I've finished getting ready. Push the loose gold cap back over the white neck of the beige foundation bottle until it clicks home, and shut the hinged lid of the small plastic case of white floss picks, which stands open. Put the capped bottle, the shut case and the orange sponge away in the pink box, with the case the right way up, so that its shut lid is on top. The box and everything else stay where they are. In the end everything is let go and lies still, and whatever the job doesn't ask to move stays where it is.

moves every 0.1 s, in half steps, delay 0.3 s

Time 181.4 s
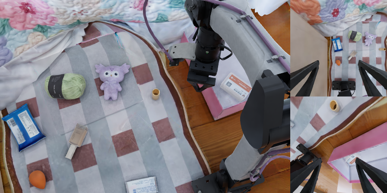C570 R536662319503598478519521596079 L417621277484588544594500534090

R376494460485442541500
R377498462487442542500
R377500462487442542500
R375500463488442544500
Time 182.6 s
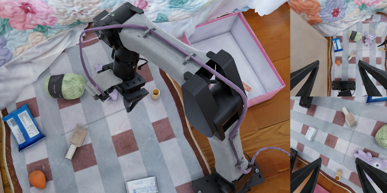C570 R476669304481586453425518564079 L417621277484588544594500534090

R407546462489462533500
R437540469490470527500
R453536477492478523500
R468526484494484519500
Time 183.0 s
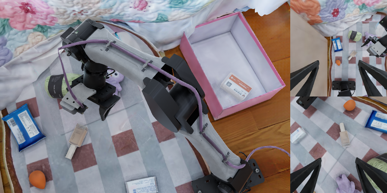C570 R460679298481581444411509544079 L417621277484588544594500534090

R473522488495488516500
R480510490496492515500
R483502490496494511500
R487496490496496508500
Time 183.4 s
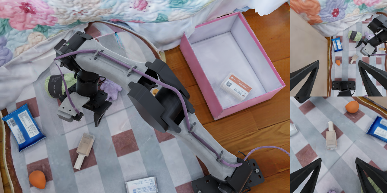C570 R456685297480579442407505538079 L417621277484588544594500534090

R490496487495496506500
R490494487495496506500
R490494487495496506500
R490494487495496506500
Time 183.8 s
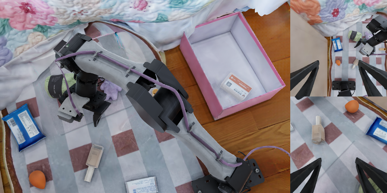C570 R456686297480579442407503537079 L417621277484588544594500534090

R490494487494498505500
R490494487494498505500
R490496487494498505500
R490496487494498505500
